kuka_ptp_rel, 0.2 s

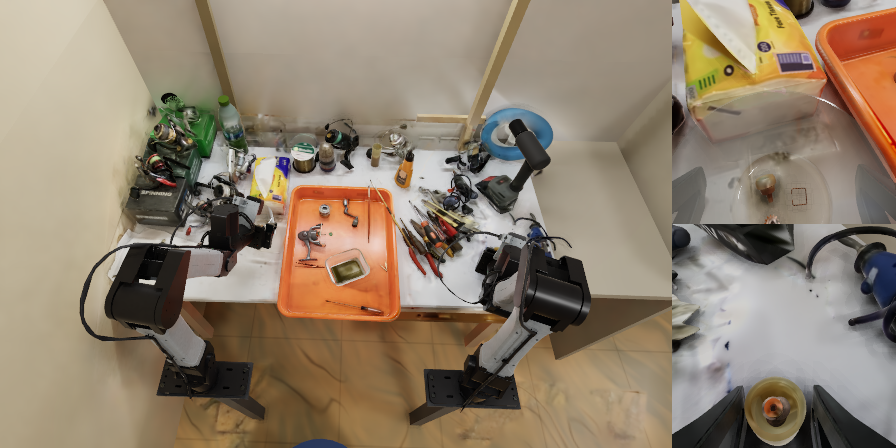R joints -19 104 20 53 2 1, 353 -434 15, 80 -31 -52, -36 -93 0, 40. L joints -7 95 33 27 9 6, 404 232 61, 79 -25 -56, -30 -95 0, 87. Camera -155 0 960, 53 2 -85, 3 -100 0

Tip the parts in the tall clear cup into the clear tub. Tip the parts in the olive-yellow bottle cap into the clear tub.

R: PTP_REL {A1 0.13, A2 -0.04, A3 0.02, A4 -0.17, A5 0.03, A6 -0.02}
R: GRIP(31.3)
L: PTP_REL {A1 0.00, A2 -0.06, A3 0.08, A4 -0.17, A5 -0.05, A6 -0.03}
L: GRIP(79.3)
